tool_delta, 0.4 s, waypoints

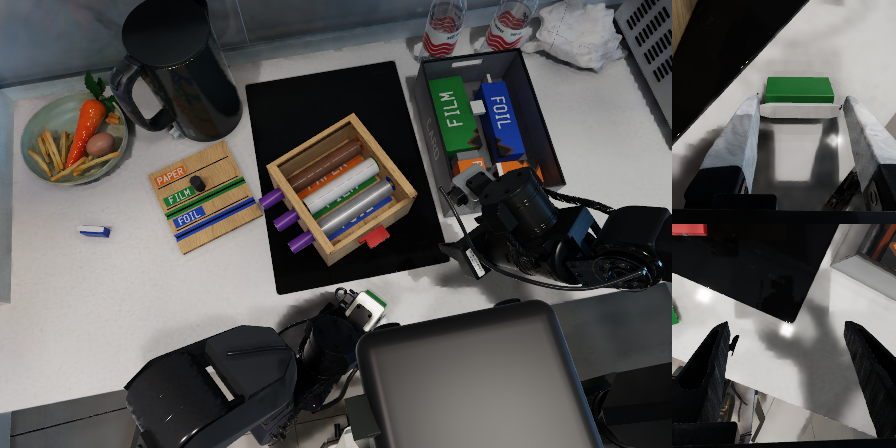R 191 593 164, -25 90 36, 82 0 57, 62. L 53 718 74, 48 65 59, 78 -1 -63, 46. Camera 743, 0 96 29, 100 0 0

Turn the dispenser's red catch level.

R493516489500500500501 L501503502500501500516
